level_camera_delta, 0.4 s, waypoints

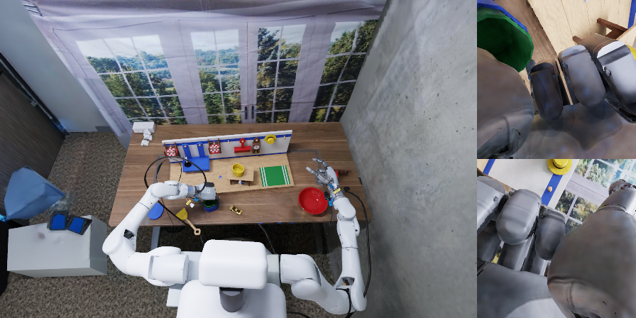R 370 1114 694, -85 14 51, -52 -37 -77, 79, tips -66 -113 244, -65 -206 244, -21 -128 155, -1 -126 152, 16 -134 143. L -161 1311 600, -16 91 38, 91 -2 41, 76, tips -82 130 217, -84 222 215, -33 154 119, -11 157 116, 4 170 108. Camera 1381, 0 83 55, 100 0 0

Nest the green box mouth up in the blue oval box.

R500500500500499502502t500500500i500501500r500500500 L500500500500500500513t498495499i499503499m500500500
